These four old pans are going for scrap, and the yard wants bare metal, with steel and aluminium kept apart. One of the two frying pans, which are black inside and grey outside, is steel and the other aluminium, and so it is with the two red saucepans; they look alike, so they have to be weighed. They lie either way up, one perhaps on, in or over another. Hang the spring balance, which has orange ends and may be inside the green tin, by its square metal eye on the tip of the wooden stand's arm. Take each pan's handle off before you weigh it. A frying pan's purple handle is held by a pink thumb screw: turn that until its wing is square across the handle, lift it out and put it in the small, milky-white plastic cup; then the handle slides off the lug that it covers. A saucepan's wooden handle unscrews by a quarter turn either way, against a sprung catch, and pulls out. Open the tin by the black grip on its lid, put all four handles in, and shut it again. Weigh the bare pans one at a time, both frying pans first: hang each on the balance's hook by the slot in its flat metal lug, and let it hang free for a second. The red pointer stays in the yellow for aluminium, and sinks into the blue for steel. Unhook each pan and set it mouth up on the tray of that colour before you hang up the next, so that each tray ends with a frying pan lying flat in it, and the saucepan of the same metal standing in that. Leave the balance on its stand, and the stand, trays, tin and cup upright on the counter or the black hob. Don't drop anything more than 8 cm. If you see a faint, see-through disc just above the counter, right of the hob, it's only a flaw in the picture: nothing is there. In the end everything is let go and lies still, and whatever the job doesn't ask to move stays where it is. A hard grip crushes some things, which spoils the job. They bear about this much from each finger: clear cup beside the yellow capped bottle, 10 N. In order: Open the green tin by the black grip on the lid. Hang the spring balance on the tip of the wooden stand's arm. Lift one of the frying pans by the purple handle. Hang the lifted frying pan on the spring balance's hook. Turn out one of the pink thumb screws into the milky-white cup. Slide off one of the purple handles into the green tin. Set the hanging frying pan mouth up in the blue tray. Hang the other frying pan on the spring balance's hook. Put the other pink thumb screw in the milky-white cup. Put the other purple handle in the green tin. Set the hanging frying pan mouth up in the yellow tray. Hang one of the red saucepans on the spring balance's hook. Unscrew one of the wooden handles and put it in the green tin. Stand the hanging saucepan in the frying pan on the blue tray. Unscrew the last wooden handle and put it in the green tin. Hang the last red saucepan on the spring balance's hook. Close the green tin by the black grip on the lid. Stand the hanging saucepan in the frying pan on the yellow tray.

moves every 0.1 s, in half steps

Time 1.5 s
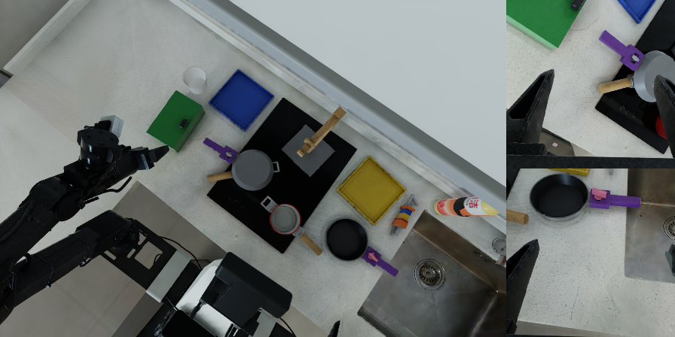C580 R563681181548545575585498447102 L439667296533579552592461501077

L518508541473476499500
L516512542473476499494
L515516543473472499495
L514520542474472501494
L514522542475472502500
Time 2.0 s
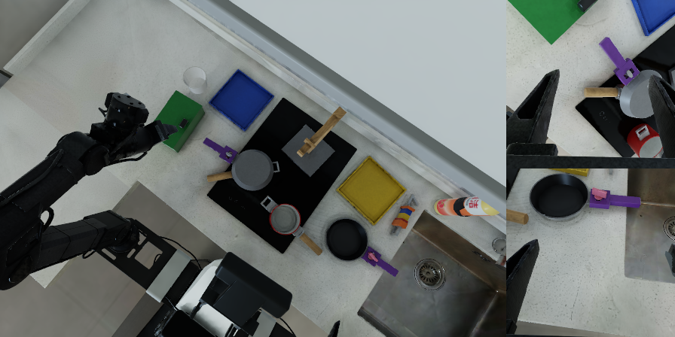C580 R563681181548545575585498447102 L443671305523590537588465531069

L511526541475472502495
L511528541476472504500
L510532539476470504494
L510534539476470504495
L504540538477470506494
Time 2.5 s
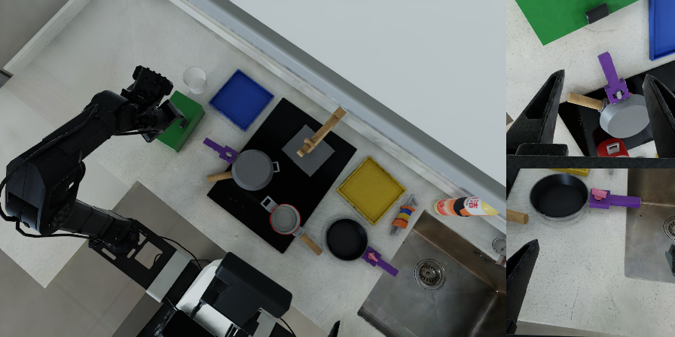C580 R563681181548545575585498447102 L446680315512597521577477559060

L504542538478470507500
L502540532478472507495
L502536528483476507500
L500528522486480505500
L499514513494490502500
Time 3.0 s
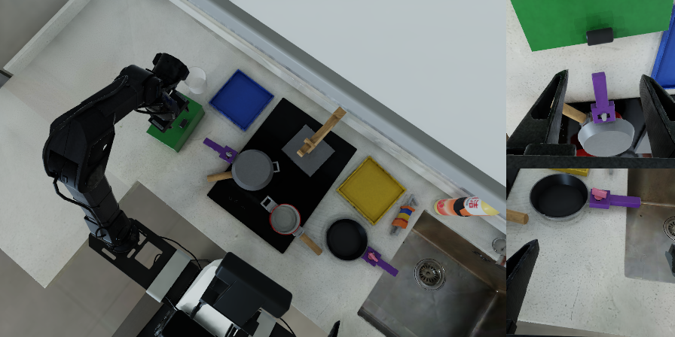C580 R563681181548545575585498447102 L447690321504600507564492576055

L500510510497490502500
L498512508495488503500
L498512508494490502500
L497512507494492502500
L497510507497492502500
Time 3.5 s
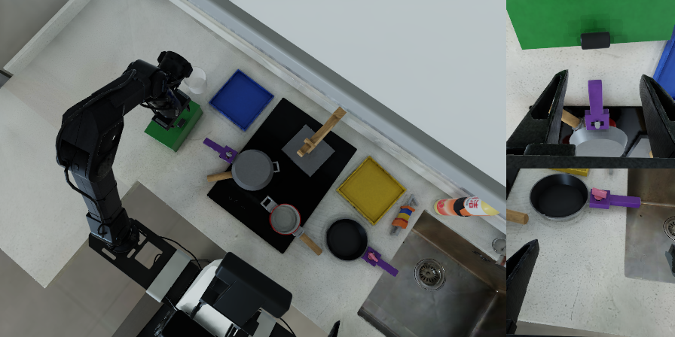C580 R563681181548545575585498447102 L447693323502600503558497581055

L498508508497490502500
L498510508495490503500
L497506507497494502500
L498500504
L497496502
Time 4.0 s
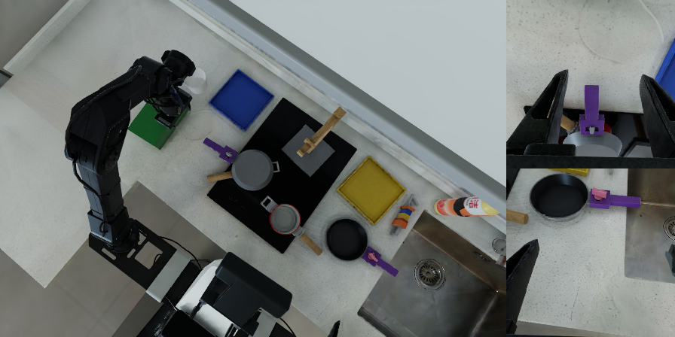C580 R563681181548545575585498447102 L447695324500600500555500584055

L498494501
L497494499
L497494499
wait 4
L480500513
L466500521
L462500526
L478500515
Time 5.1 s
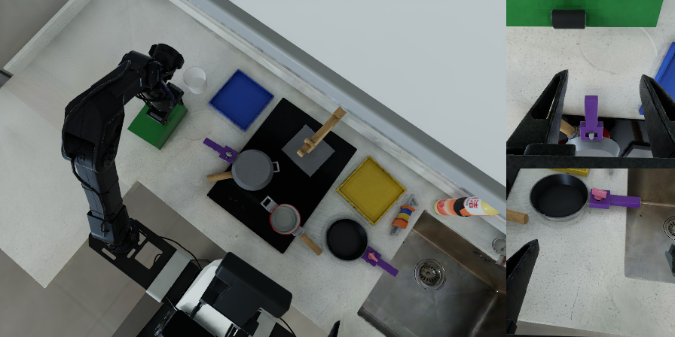C580 R563681181548545575585498447102 L441694327500600500554500584055

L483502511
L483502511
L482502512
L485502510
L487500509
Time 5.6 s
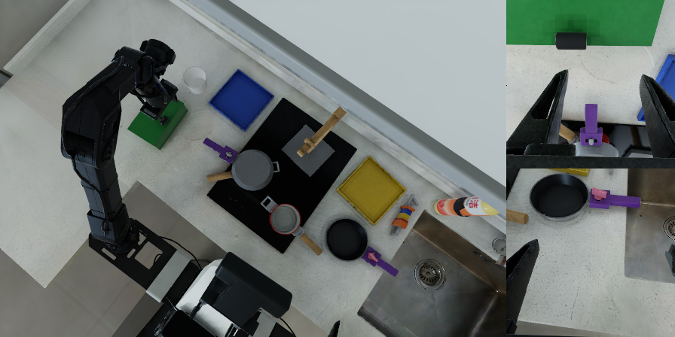C580 R563681181548545575585498447102 L437694330500600500554500584055

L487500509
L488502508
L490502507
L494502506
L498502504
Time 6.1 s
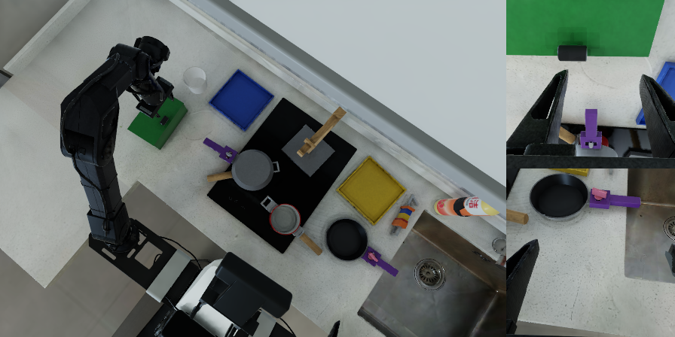C580 R563681181548545575585498447102 L435694331500600500554500584055

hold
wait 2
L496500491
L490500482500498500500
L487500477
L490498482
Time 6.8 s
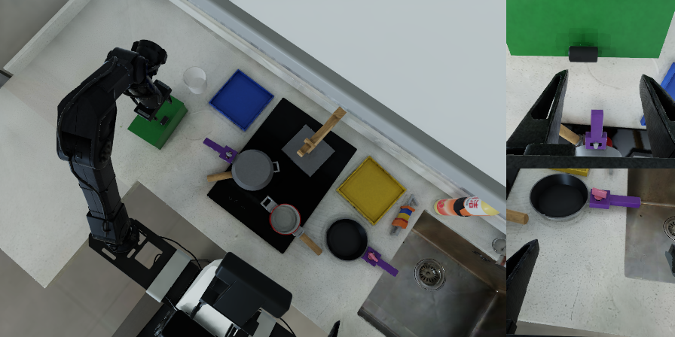C580 R563681181548545575585498447102 L433695329500600500553500585055

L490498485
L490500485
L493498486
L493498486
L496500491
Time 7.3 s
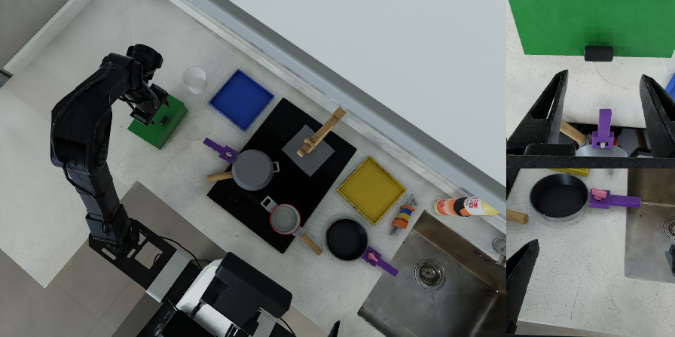C580 R563681181548545575585498447102 L431694326500600500553500585055

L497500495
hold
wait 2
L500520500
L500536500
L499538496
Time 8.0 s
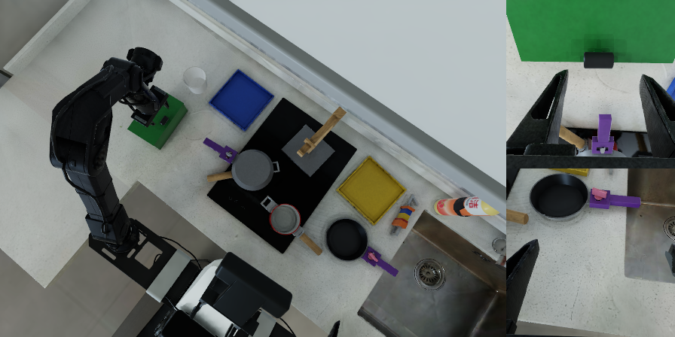C580 R563681181548545575585498447101 L431698326500600501553499585055

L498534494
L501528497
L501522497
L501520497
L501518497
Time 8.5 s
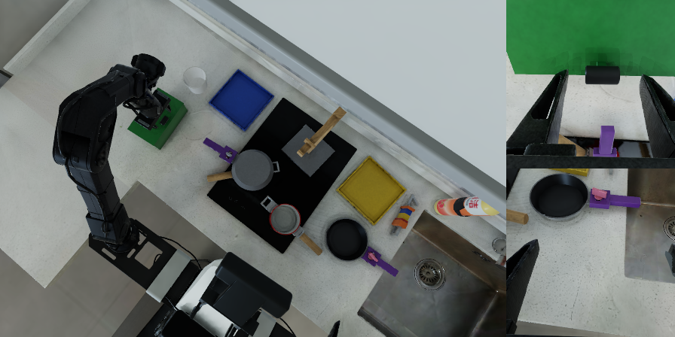C580 R563681181548545575585498447101 L431703326500600501553499585055

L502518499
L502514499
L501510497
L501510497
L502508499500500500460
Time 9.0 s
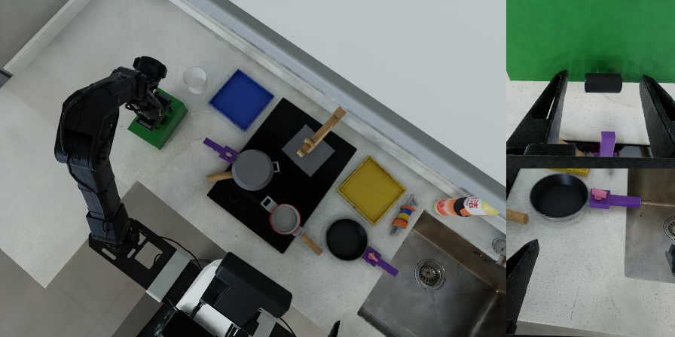C580 R563681181548545575585498447101 L431706326500600501553499585048

L502504499500500500460
L502502499498500501461
L501502497498500501474
L501502497498500501474
L501502497498500501474
hold
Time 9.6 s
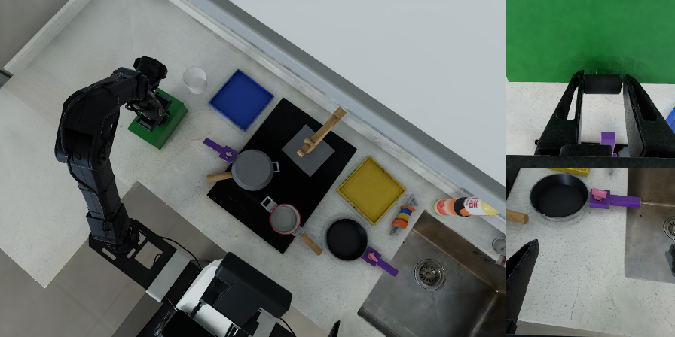C580 R563681181548545575585498447101 L431706326500600501553499585028

hold
L501502497
hold
hold
hold
L495482503500500500508
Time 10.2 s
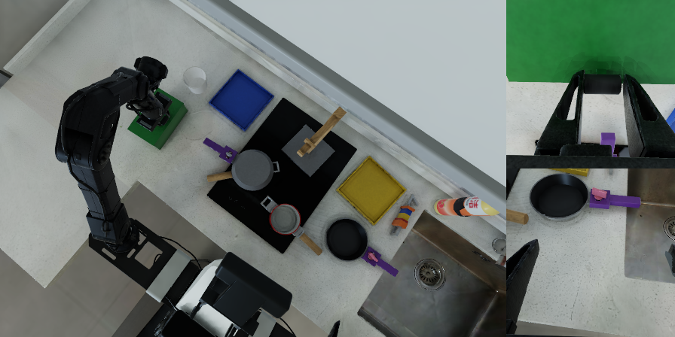C580 R563681181548545575585498447101 L431706326500600501553500585028

L489462505
L481450508
L474446515
L469450519
L464454522
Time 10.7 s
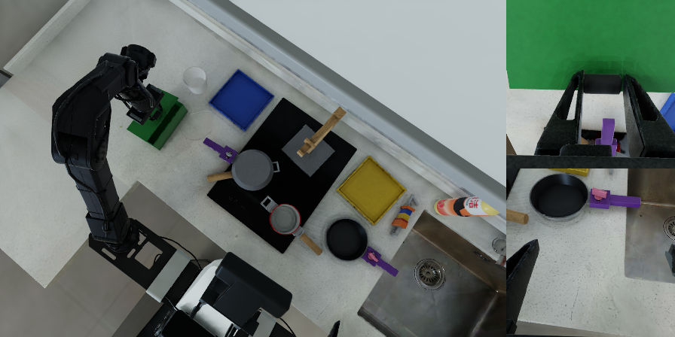C580 R563681181548545575585498447101 L427696328501600498554501584028

L459458525
L457462529
L455470530
L452476533
L448482533
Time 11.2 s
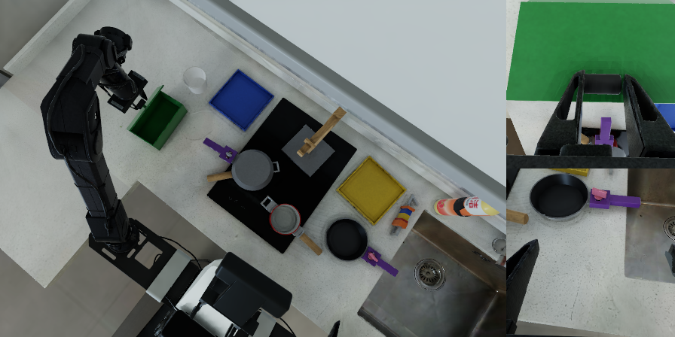C580 R563681181548545575585498447101 L418689333501600499554500584028

L446488534
L449496532
L457502529
L465504524
L478504515
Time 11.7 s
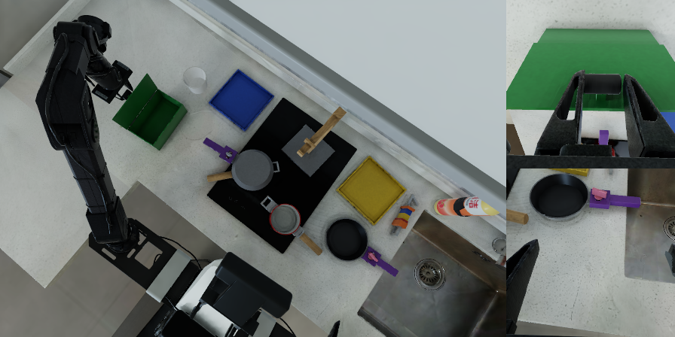C580 R563681181548545575585498447101 L409688339499600501554500584028

L483506511
L485506510
L483508511
L483508511
L485508510
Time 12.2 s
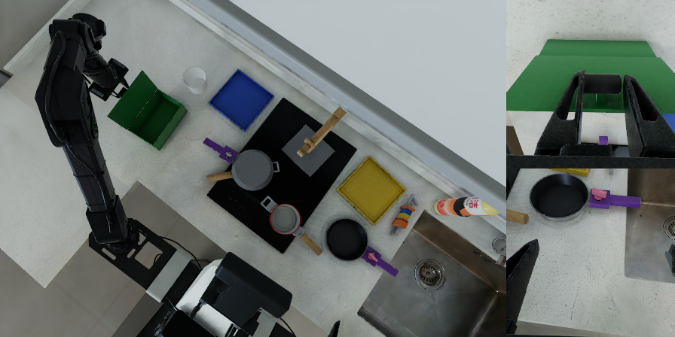C580 R563681181548545575585498447101 L405689342499600501554500584028

L485508510
L489506505
L494504502
L497502502
hold
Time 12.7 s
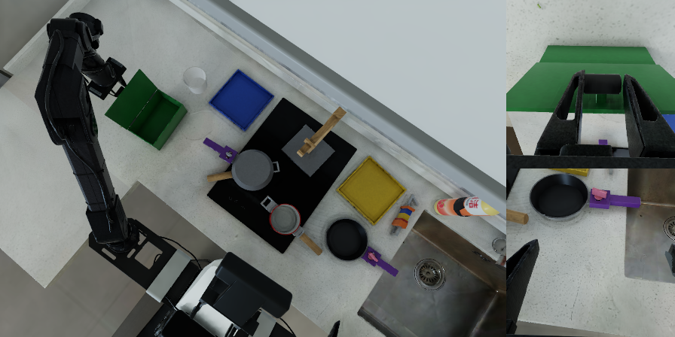C580 R563681181548545575585498447101 L404690342499600501554500584028

hold
hold
L500502500500500500521
L500502500500500500521
L498498501501500502512
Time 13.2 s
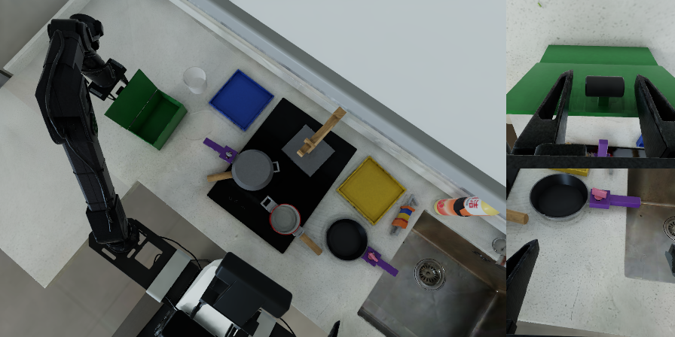C580 R563681181548545575585498447101 L404691342500600500553500585048

L499494503
L499496503
hold
hold
L500478500
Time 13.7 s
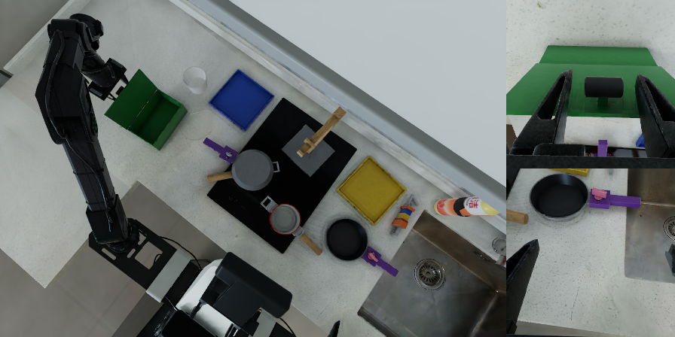C580 R563681181548545575585498447101 L404690342500600499553501585048

L500458500
L499446503
L498446504
L498468504
L498490504
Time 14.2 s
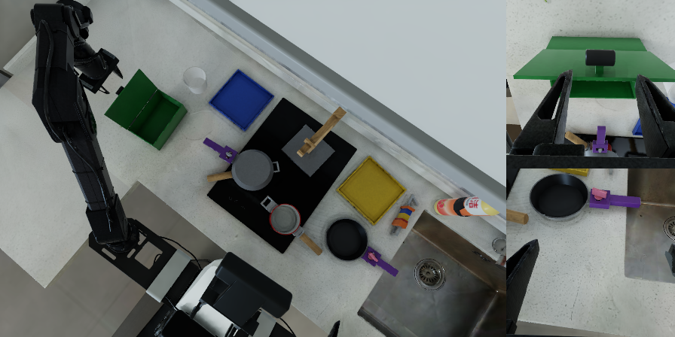C580 R563681181548545575585498447101 L404680342499600501553499585048

hold
hold
hold
hold
R516464523490500507492
R530430547479500512492
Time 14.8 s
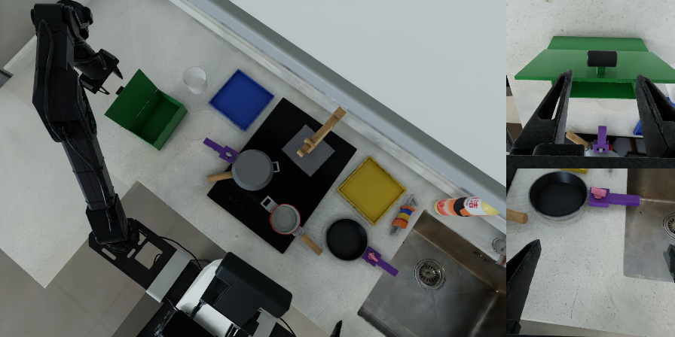C580 R565678184547550573585498447097 L403680342499600500553500585048

R540428562479500512488
R543452560482502510492
R538468556481500511500
R525478536487500506500
R527486540492500506493
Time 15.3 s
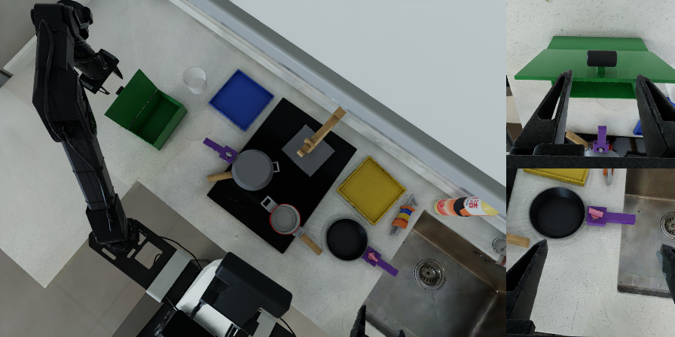C580 R573668196543562565585497447086 L404680342499600500553500585048

R534492550488500508493
R547492562484502508500
R531494542492500506500
R530504540492500506493
R539508546489500505493
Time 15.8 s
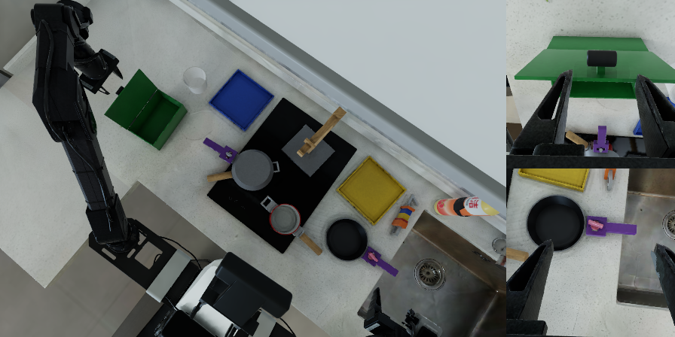C580 R581667207539571559585497447077 L404680342499600500553500585048

R549512561486500507500
R532508541492502506500
R530516537492500506494
R535524544490500507494
R545532556488500508500
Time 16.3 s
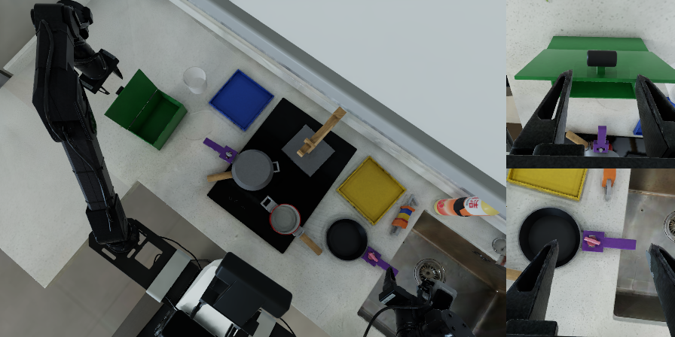C580 R590671219535577553585497448070 L403680342499600500553500585048

R530522537492500506500
R530526533493502504495
R536534539492502506495
R543546549490500507500
R529532531493500504500
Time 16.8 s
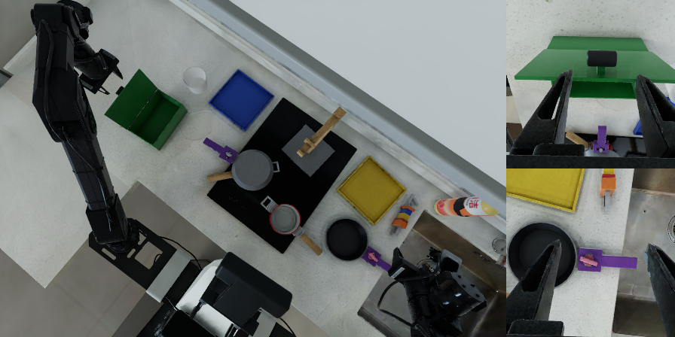C580 R598679228531583547585498447066 L403680342499600500553500585048

R526532528493500504494
R532540534492500506494
R539556539490500507500
R526542524492500506500
R523542520493502504495
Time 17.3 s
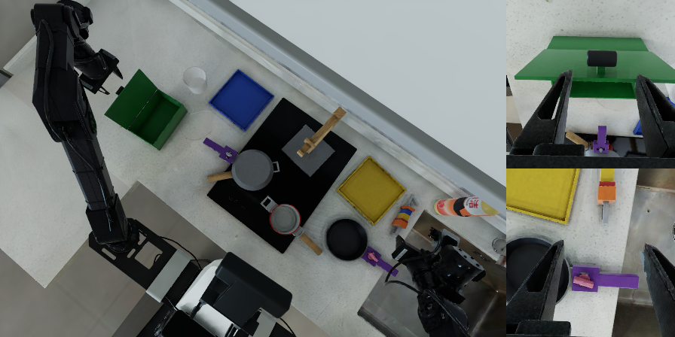C580 R604689235527587541585498448060 L403680342499600500553500585048

R528548527494502506495
R530558530493500507500
R523544520493500504500
R517536515495500503495
R516532513497500502495
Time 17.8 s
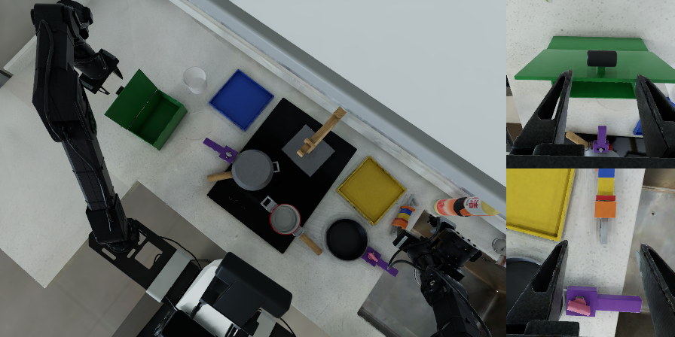C580 R609698240524590537585499447054 L403680342499600500553500585048

R517534510495502503500
R513530508
R512522507
R511516505498500501500
R509514506
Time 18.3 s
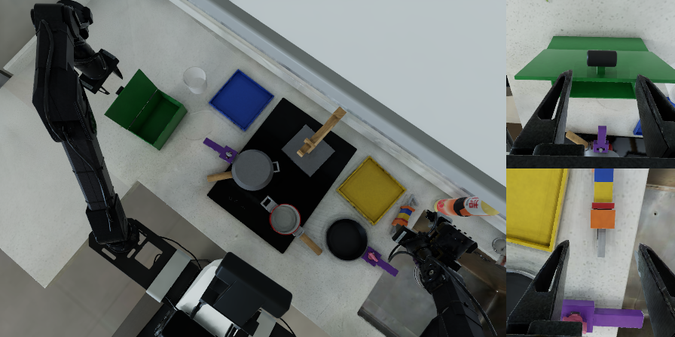C580 R611705242523591535585499447052 L403680342499600500553500585048

R509514506498500501500
R508516504
R508514504498500501500
R504510502
R504504502
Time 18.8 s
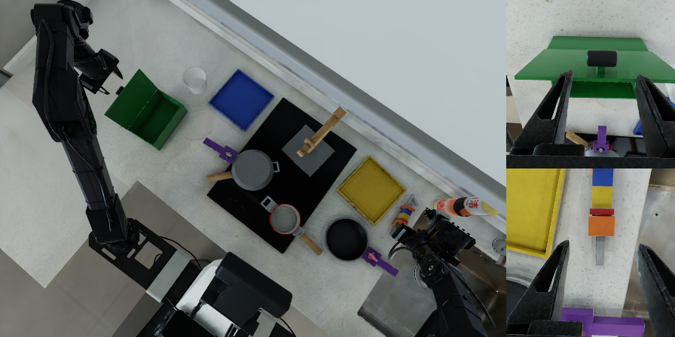C580 R612708243522592533585499447052 L403680342499600500553500585048

hold
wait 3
R504518507
R506532513
R506538513498498501500
R505532511
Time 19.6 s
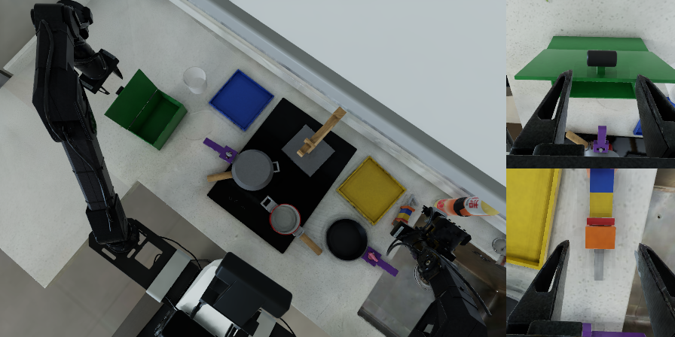C580 R614713245521592533585499447052 L403680342499600500553500585048

R505524511
R502518511
R501516509
R502514511
R500514510
